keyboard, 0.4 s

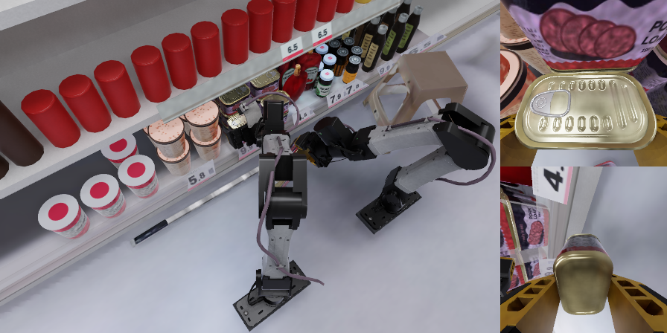R 177 913 616, -50 74 45, 65 66 -37, 51. L -19 854 665, -49 59 64, 81 3 59, 93. Camera 1060, 0 86 52, 100 0 0

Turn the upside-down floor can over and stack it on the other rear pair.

R> a21 r34 s14 i11 q4 j8 x14 L> d14 r16 s32 k1 q1 l3
